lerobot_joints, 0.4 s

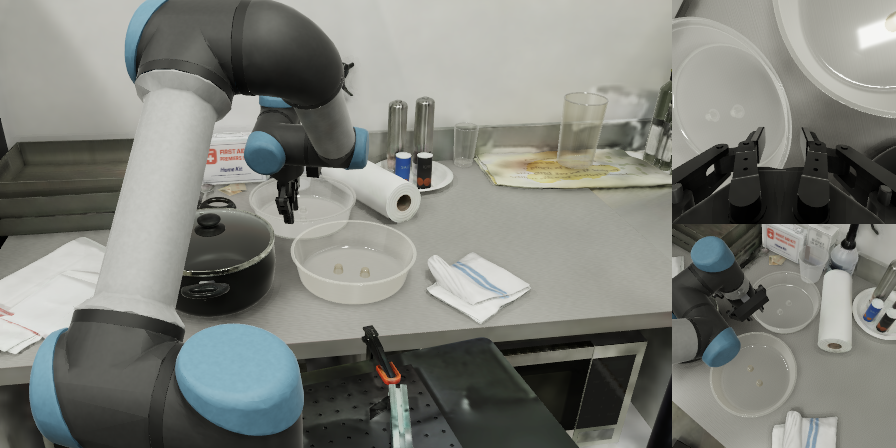R joints -192 -41 80 -142 -90 90, 790 -30 83, 23 -5 -97, -95 20 -23, 38. Camera -483 -68 734, 88 -4 -47, -5 -100 0
{"j1.pos": -192.0, "j2.pos": -41.3, "j3.pos": 80.2, "j4.pos": -142.5, "j5.pos": -90.1, "j6.pos": 89.8, "grip.pos": 45}

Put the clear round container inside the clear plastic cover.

{"j1.pos": -192.0, "j2.pos": -38.9, "j3.pos": 80.4, "j4.pos": -144.7, "j5.pos": -90.0, "j6.pos": 89.9, "grip.pos": 45}
